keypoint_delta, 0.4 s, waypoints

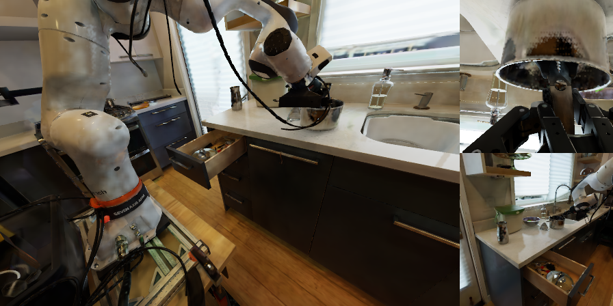R 331 170 649, 61 58 53, -70 9 71, 22. Camera 315, -7 51 86, 99 13 0

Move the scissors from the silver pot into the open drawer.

R498377498486499516518495485
